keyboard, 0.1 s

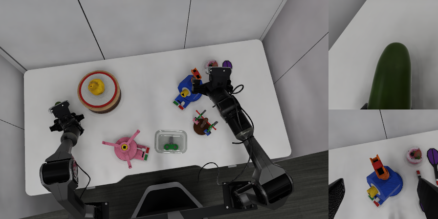R 157 964 382, -18 70 69, 98 19 7, 89. L -446 1211 291, -46 81 36, 84 27 47, 43. Camera 1257, 0 96 27, 100 0 0

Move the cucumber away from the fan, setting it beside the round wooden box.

L> x10
